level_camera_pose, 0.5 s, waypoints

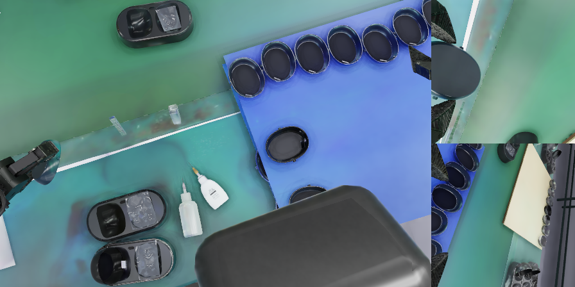R 390 940 368, -52 58 63, 77 1 64, 95. L -348 1070 133, 31 86 41, 68 -50 53, 79. Camera 1168, 0 99 15, 100 0 0
R598735342448558563577501564095 L413768283531586541568450553079

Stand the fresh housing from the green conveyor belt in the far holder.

L420767276542585531541452577038
